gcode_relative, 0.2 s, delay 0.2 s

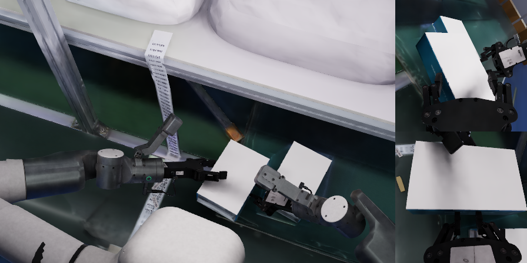R 345 -56 141, 19 71 -68, 98 -13 14, 23. L 351 59 168, 48 -82 -30, -49 -53 69, 70. Camera -62 -63 1279, 40 16 -90, 38 -93 0

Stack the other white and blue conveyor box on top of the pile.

T1 G91 G1 X6.1 Y-10.6 Z0.0 A0.0 B0.0 C0.0 S24.0
T2 G91 G1 X6.1 Y-10.6 Z-0.7 A0.0 B0.0 C0.2 S69.8
